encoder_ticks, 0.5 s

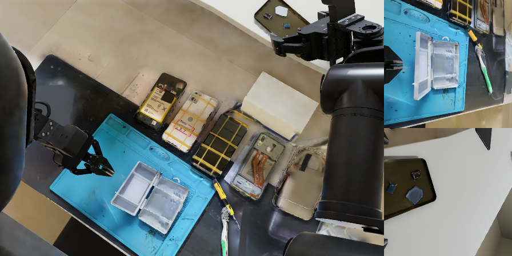R joints -37 -22 31 -71 -8 33 49, 621 -118 226, 42 66 -62, 84 -54 -1, 107. L joints -2 61 -64 -116 11 14 -23, 187 88 70, 3 -70 -71, -100 -4 0, 0. Camera 121 -172 872, 29 17 -94, 51 -86 0
1632,1796,2398,1245,1959,2425,2605,107,2026,2747,1324,727,2170,2204,1786,0

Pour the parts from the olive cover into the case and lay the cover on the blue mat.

1595,1778,2419,1360,1956,2263,2719,107,2026,2747,1324,727,2170,2204,1786,0
